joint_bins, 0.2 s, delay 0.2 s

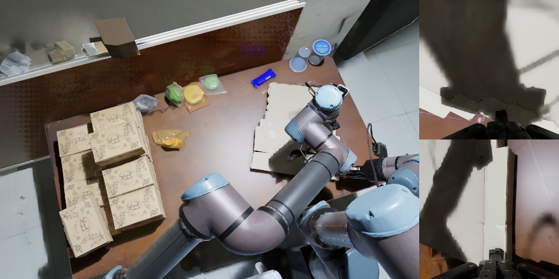R joints 16 -93 141 -110 -68 125, 281 -447 36, 24 53 -82, -34 -74 -58, 0. L joints 25 -28 46 -130 -98 20, 492 -500 40, 4 -40 -92, 100 9 0, 0. Camera 215 66 1146, 28 -9 -95, -30 -96 0

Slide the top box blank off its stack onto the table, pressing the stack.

128 128 128 128 128 128 0 129 124 135 124 128 129 0
